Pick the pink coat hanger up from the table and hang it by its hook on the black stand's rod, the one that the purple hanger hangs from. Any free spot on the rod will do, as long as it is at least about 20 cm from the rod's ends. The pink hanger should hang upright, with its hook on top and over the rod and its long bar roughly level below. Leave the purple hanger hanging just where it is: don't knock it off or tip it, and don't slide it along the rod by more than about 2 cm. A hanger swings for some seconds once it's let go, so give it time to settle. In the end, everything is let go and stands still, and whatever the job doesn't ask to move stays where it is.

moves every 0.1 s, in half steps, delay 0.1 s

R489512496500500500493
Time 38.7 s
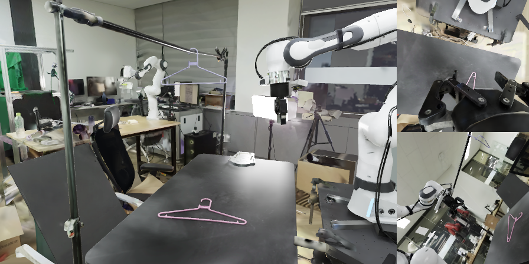C513 R588559530510599488487489401088e690475489

R478526495500500500493
R459546491500504502488
R441564487502506501494
R441564485502508501495
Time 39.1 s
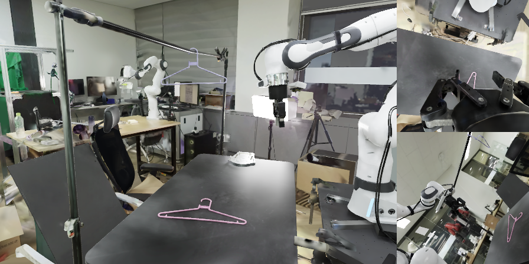C513 R586562530510599489487490401077e688475489

R436568482502512501494
R434570481503514503493
R432572481503516503495
R432576481503518503493
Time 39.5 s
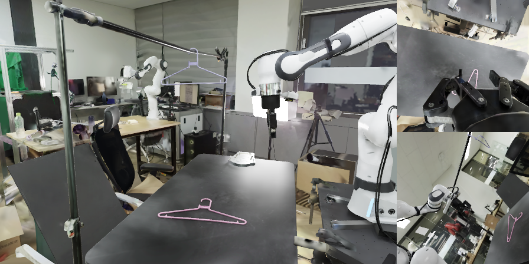C513 R577572528509599490483492402068e680473492

R430578482503518503493
R432578481503518503495
R432578481503518503494
R432580481503518503493
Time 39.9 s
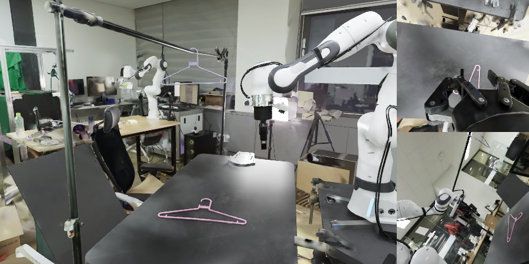C513 R568583526507599492476494403061e669472494

R432578483503518503493
R432580483503518503493
R430580484503520503493
R428578484503520503495
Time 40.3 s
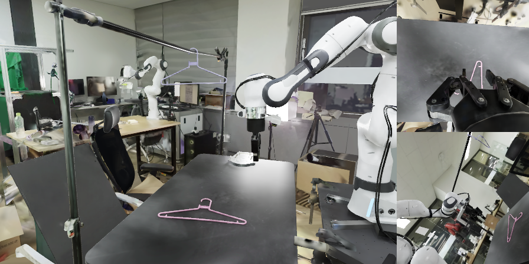C513 R560595524506600494468496405050e658472496

R429580486503518503494
R429582486503518503494
R431584488503518503494
R434586489505518503495
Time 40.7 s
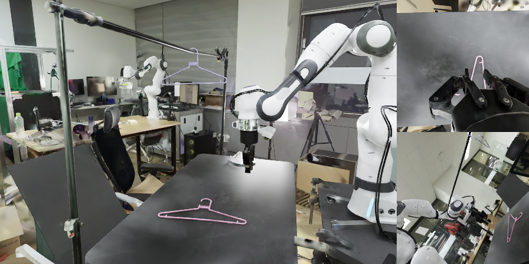C513 R552607522504600496461497408041e646475499

R434588489505518503495
R436588491505518503500
R439590494507516502500
R443592495507514502500
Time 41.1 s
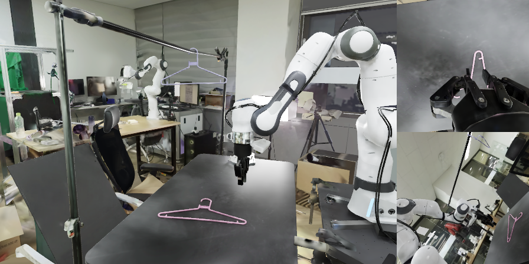C513 R545620519502600497453498412036e634480501

R446592497507514502500
R451590499505510503500
R457584502505508503500
R464574504504506501500
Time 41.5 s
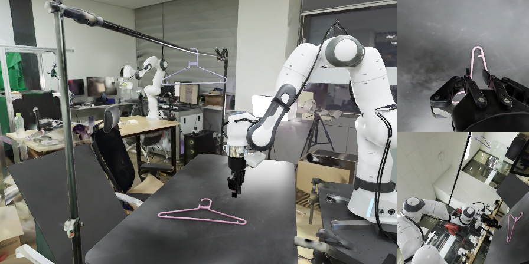C513 R540633518501600498448499415036e622486502

R468562505504504501500
R473544507
R477534508
R481528509
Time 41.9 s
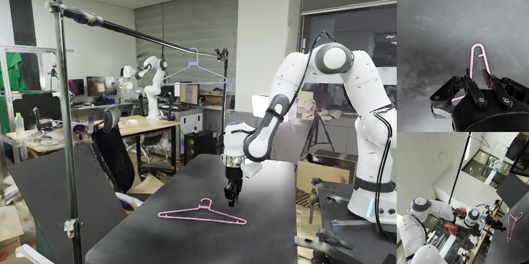C513 R537642517501600498447499415036e615492503

R485524508
R487522507
R489522507
R489522507
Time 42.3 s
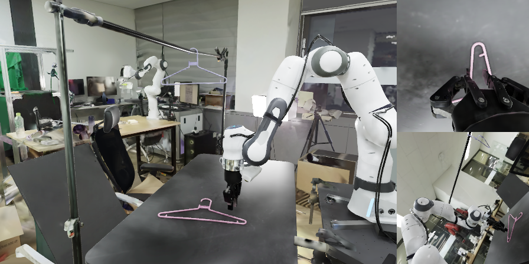C513 R536646517501600498447499415036e612494504

R489522507
R489516507
R489510507
R490504509
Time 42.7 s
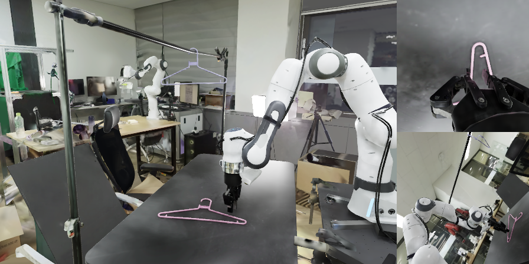C513 R536648517501600498447499415036e610496504

R490502509
R491500506
R495500503
hold
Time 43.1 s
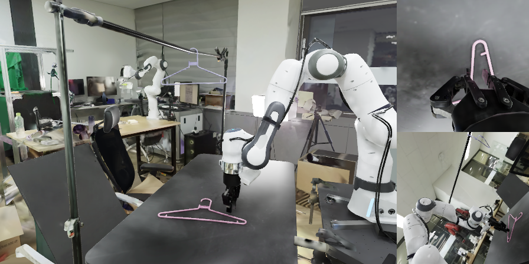C513 R535649518501600500446500416036e610496504

hold
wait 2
R500506502
R499512504
R499514504
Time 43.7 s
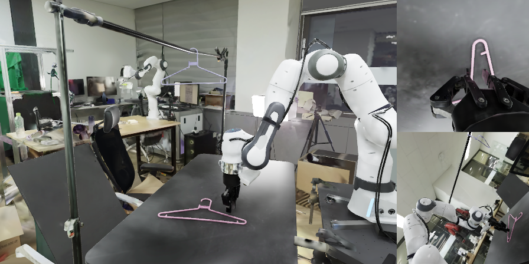C513 R534649518501600500446500416036e609497504

R497518505
R495518505
R495518505
R495518505
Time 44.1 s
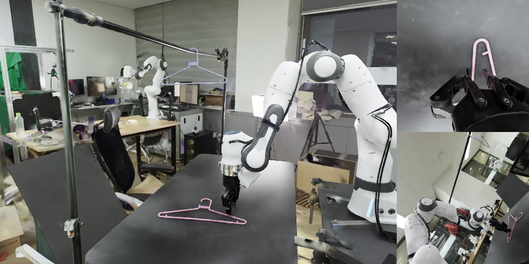C513 R534651519501600500446501416036e608498504

R495518505
R497516505
R497516503
R499514502
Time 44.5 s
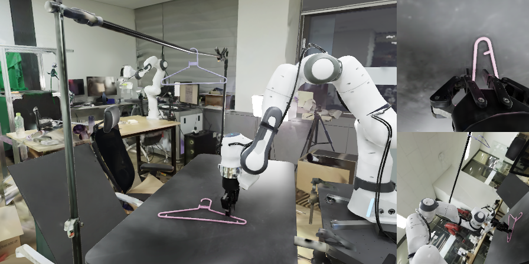C513 R534654519501600500446501416036e606500504

R499514502
R499514502
R499512502
R499512502
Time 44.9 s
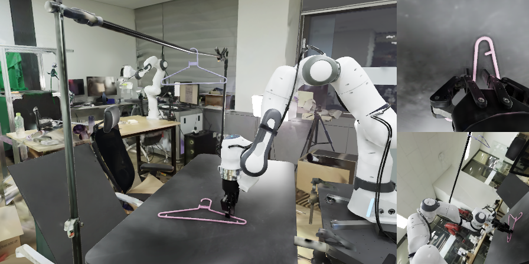C513 R534656519501600500446501416036e605501504

R500512502
R500512502
R500512502
R500514502
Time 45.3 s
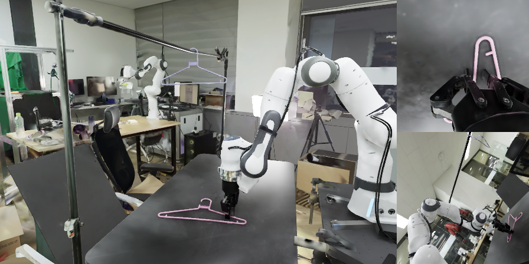C513 R534657519501600501446501416036e605502504

R500518502
R500522502
R500500500
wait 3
R500500500500500500464
R500500500500500500464
R502500500500500500467
R503500497500500500477
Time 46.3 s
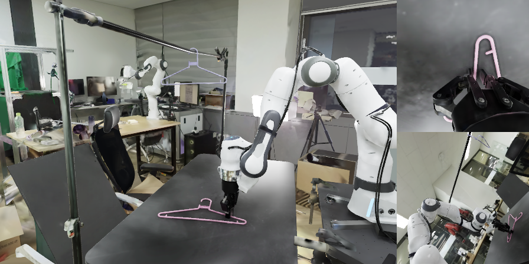C513 R533657520500600501446501416019e605502504

R503502497500500500486
R505496497500500500493
R503496497500500500493
R503496497500500500493
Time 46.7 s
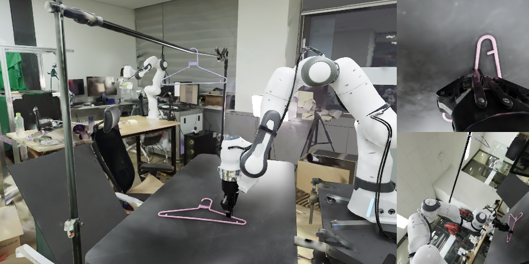C513 R533657519500600501446501416006e605502504

R503496497
R503496497
R503496497
R503496497
R503496497
R503496497
R504496499
R504496499
R504496499
R504496501
R504496501
R504496501
R502496500
R500496500
hold
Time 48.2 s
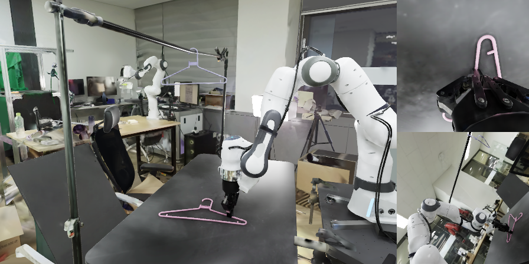C513 R534657519500600501446501416006e605502504

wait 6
R500480502
R500460502
R501420504502500500494
R505386505503500497494
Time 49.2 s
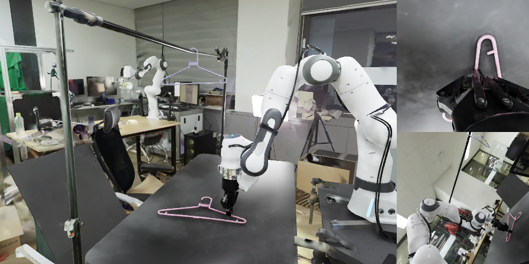C513 R533654520499600501446500416006e607500504

R510356508515498494494
R513338511525498492494
R515336513539498491494
R518340514545498489494
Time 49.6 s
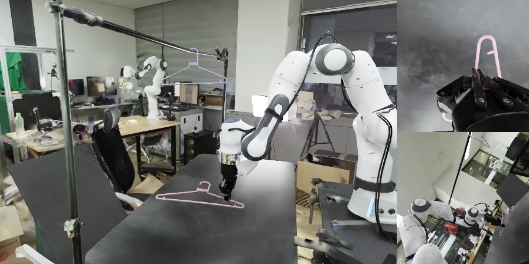C513 R531635522499600509446508416006e616490499

R517346519551498490494
R512352526551498490494
R508354535553498491494
R500352541555498491494
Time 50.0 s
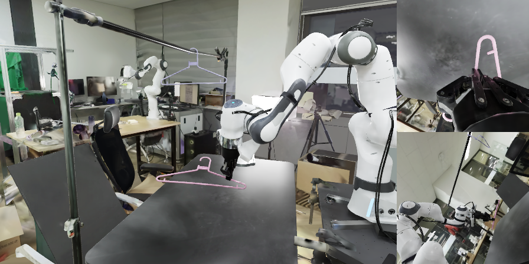C513 R533612524503594533449530419006e628482493

R493350547555498491494
R488348546556498493494
R484348547558498492494
R483348547558498492494
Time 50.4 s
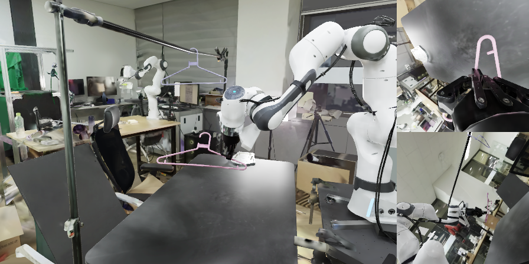C513 R533590529505582558452552430006e635478491

R481348548558498492494
R480350546558498492494
R478350546557498490494
R476350545555498491494
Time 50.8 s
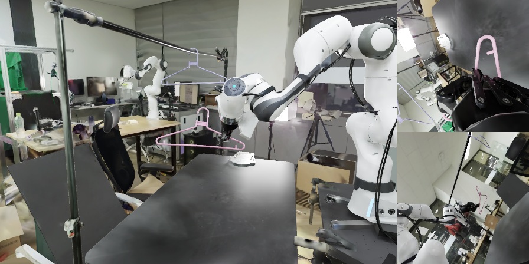C513 R531568537505562578455571447006e638477490

R473350543555498491494
R473350541555496491494
R470350540557496490494
R468352538557496488494
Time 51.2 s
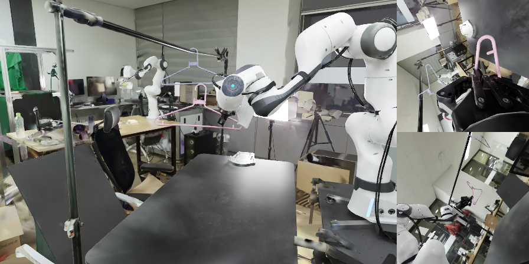C513 R529546544505538592456584468006e638477489

R464350537554498487494
R458350539554500487494
R452350538544500487494
R444352540536502489494
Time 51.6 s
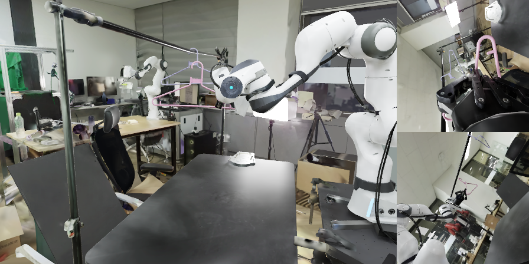C513 R526524550503512599459591490006e638477489

R437360538522504491494
R430364535515504492494
R430392525508506492494
R428418515506504492494
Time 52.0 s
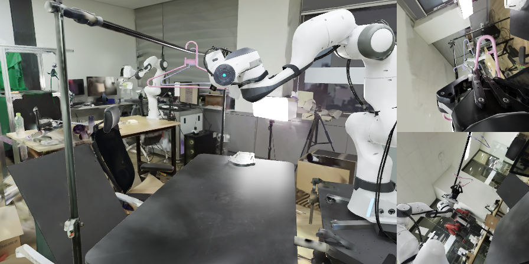C513 R520503556503502600460592499006e636478489

R438456509504502493494
R450482504504502493494
R460498503504502493494
R467502502502500491494
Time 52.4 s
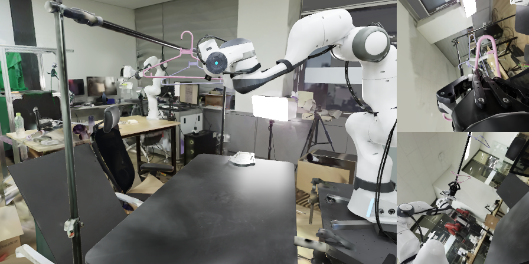C513 R516495557504500600460592501006e632480488

R472502503502500491494
R474500502502500493494
R478500503
R482500502
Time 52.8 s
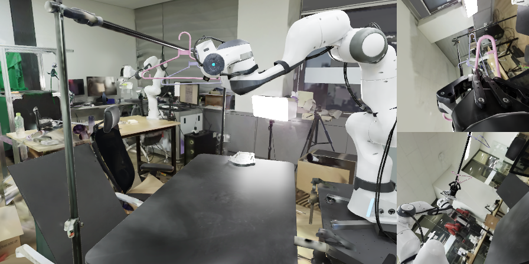C513 R514496558504499600462592502006e630481488

R487500499
R493500498
R499498496
hold
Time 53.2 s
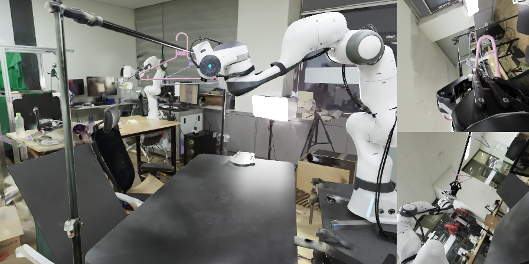C513 R511496558504499600463593503006e628482487

R504498499
R504498501
R506498501
R506500501
R506500501
R506500499
R506500499
R504500499
R504502501
R504502501
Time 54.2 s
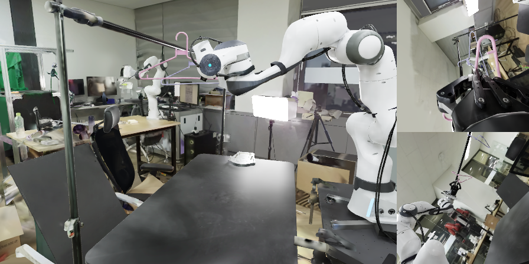C513 R511495558504499600463593503006e628482487

R504504501
hold
hold
hold
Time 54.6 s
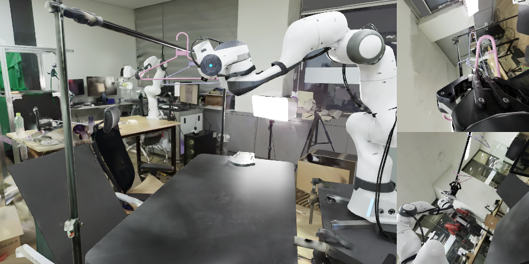C513 R512496558504499600463593503006e629482488

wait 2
R485496499
R475494500
R459492502
R445490503
